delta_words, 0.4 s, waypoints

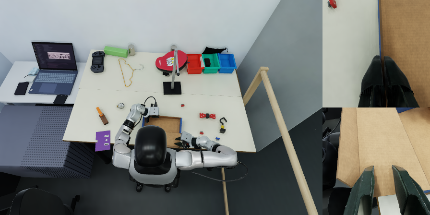R 95 996 340, -83 52 20, 23 0 97, 22. L -15 1019 515, 71 70 8, -9 21 -97, 2. Camera 1072, 1 87 49, 100 -1 0

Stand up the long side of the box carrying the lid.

R right 8 down 2 near 3 ccw 4 tipright 1 close 1 L right 4 down 11 away 4 tipnear 10 close 2
